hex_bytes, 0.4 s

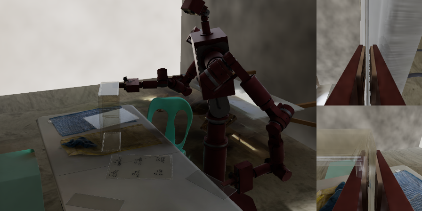R -253 648 2106, -100 1 -8, -8 0 100, 3. L 303 935 1501, -90 14 -41, 11 99 10, 2. Base. Head 22 60. Camera 951, 0 34 94, 100 0 0

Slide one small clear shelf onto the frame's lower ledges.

800800800800800800FFF8097F98138038047FBFFF800800800800800
